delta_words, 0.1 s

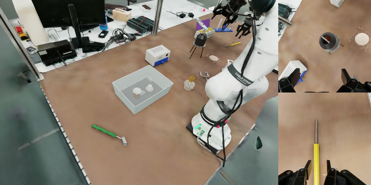R 1050 695 1405, -28 95 -10, -45 -4 89, 36. L 573 423 1042, -19 91 37, 91 31 -29, 89. Camera 788, 5 76 65, 100 -7 0

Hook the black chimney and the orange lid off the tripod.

R left 12 up 6 near 10 tipaway 3 cw 1 tipright 7 L left 2 down 2 away 3 cw 1
